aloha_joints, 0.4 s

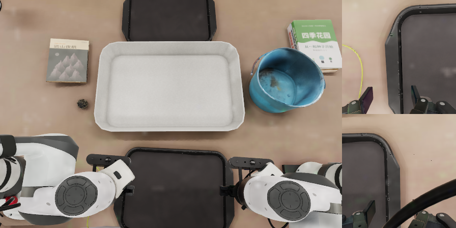R joints 74 -17 27 -171 17 155 87, -35 -215 87, 1 -1 -100, -2 -100 1, 65. L joints -78 -10 -20 -165 -11 153 -86, -39 187 94, -2 3 -100, -3 -100 -2, 65. Camera 1 3 860, 28 1 -96, 2 -100 0
[-1.367, -0.183, -0.355, -2.881, -0.194, 2.676, -1.493, 0.74, 1.300, -0.292, 0.465, -2.989, 0.303, 2.707, 1.515, 0.74]

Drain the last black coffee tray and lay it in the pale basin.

[-1.382, -0.188, -0.355, -2.912, -0.182, 2.725, -1.524, 0.74, 1.302, -0.272, 0.475, -2.962, 0.316, 2.703, 1.525, 0.74]
